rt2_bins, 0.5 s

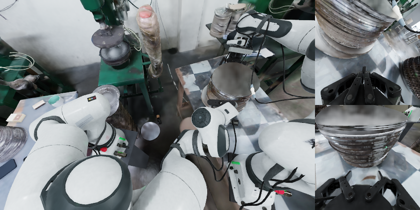R 559 -281 28, -68 12 -72, 16 99 2, 90. L 218 -260 38, 37 -53 -76, -24 -85 47, 1. Camera -99 -9 708, 46 19 -87, 21 -97 -10

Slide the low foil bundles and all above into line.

0 129 128 127 128 128 128 0 128 125 128 126 128 131 254
